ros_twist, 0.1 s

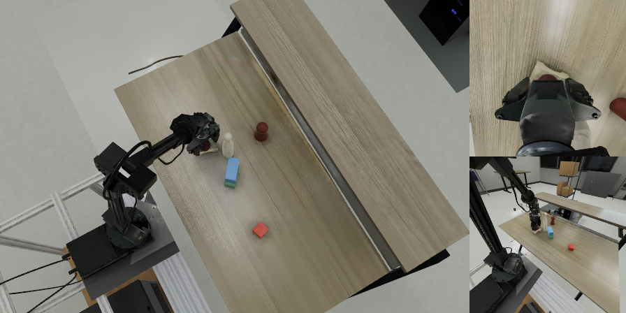R 262 112 48, 0 0 -100, 98 18 0, 50. Camera 150 -235 1105, 15 25 -96, 87 -49 1

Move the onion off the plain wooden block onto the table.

twist: {linear: {x: 0.000, y: 0.000, z: 0.000}, angular: {x: -0.01, y: 0.02, z: -0.06}}
gripper: {position: 0.011}
